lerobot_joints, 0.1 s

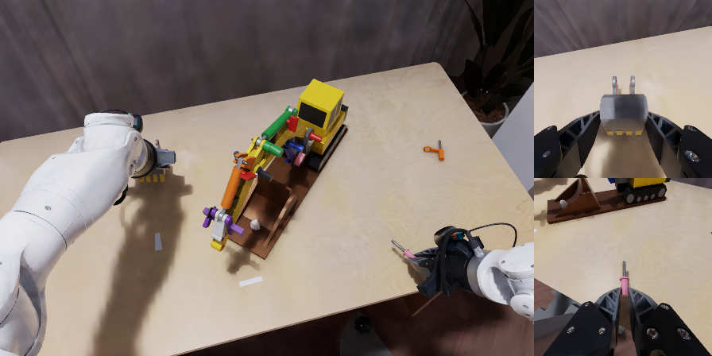R joints -5 9 -41 -126 69 17 -10, 305 -292 55, 53 26 -81, 43 -90 0, 10. L joints 16 -61 3 -53 -101 42 18, 641 195 68, 47 -9 -88, -19 -98 0, 56. Camera 84 62 819, 52 -12 -84, -23 -97 0
{"right_j1.pos": -4.6, "right_j2.pos": 9.1, "right_j3.pos": -41.4, "right_j4.pos": -125.9, "right_j5.pos": 68.9, "right_j6.pos": 16.8, "right_j7.pos": -9.5, "right_grip.pos": 11, "left_j1.pos": 16.3, "left_j2.pos": -60.6, "left_j3.pos": 3.3, "left_j4.pos": -53.4, "left_j5.pos": -101.4, "left_j6.pos": 41.8, "left_j7.pos": 17.8, "left_grip.pos": 65}

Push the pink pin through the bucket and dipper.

{"right_j1.pos": -4.5, "right_j2.pos": 9.4, "right_j3.pos": -41.1, "right_j4.pos": -126.2, "right_j5.pos": 68.6, "right_j6.pos": 16.9, "right_j7.pos": -9.4, "right_grip.pos": 0, "left_j1.pos": 16.2, "left_j2.pos": -60.6, "left_j3.pos": 3.4, "left_j4.pos": -53.4, "left_j5.pos": -101.4, "left_j6.pos": 41.8, "left_j7.pos": 17.7, "left_grip.pos": 18}
